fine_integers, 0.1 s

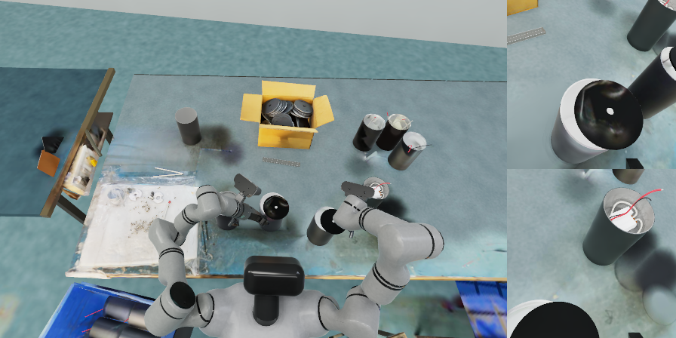R 302 -339 206, 22 -38 -90, -39 -88 27, 0. L 323 -3 197, 18 -53 -83, -70 -66 27, 0. Camera -82 45 1189, 53 0 -85, 2 -100 2
30217,-33925,20590,27234,-5004,4195,0,32318,-265,19655,24580,-9551,5217,0

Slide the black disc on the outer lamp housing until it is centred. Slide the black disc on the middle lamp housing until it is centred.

30142,-33820,20291,27121,-5166,4039,0,32187,-1105,19796,24526,-9625,5134,0
